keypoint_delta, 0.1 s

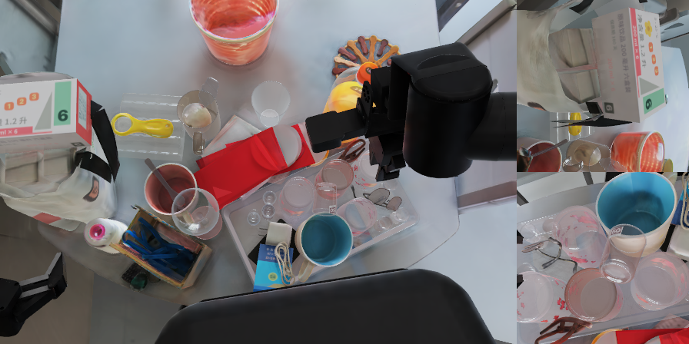R 206 726 184, 10 96 -25, -19 26 95, 25. L -326 641 46, 9 60 80, 99 0 -11, 107. Camera 898, 0 97 23, 100 0 0

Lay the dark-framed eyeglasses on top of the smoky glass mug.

R492502501511498501510498491
